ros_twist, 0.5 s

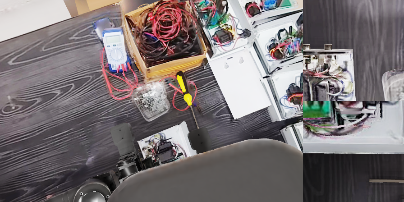R 125 -111 61, 14 0 -99, 5 -100 1, 8. L 182 42 75, 15 -16 -98, 7 -98 17, 5. Camera 158 30 939, 23 -6 -97, -25 -97 0

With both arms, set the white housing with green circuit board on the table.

right_twist: {linear: {x: 0.000, y: -0.001, z: -0.025}, angular: {x: 0.00, y: 0.00, z: 0.00}}
right_gripper: {position: 0.000}
left_twist: {linear: {x: 0.000, y: -0.001, z: -0.025}, angular: {x: 0.00, y: 0.00, z: 0.00}}
left_gripper: {position: 0.000}
